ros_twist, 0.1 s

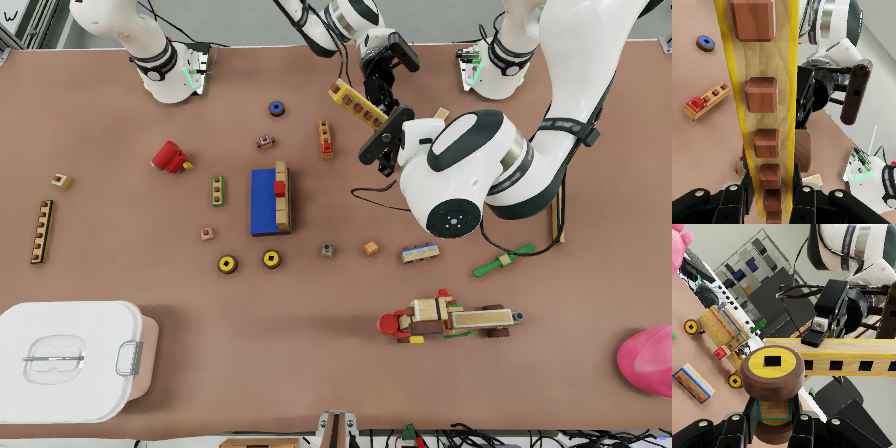R 311 139 240, 99 13 -1, 8 -61 79, 31. L 387 149 290, -79 -7 -60, -49 67 56, 32. Camera 830 28 933, -35 -2 -94, 0 100 -2

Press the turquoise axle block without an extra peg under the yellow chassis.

right_twist: {linear: {x: 0.016, y: 0.008, z: 0.006}, angular: {x: 0.00, y: 0.00, z: 0.00}}
right_gripper: {position: 0.000}
left_twist: {linear: {x: 0.000, y: 0.000, z: 0.000}, angular: {x: 0.00, y: 0.00, z: 0.00}}
left_gripper: {position: 0.000}
